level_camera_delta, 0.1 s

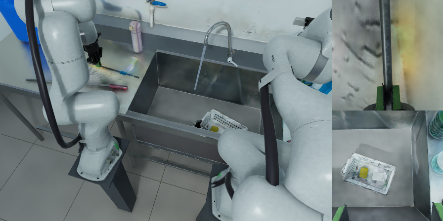R 448 571 617, 14 87 47, 96 -1 -26, 88. L -399 908 990, 3 100 1, 38 -2 93, 9. Camera 1313, 0 81 58, 100 0 0

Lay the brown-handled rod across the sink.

L536483471499514502491
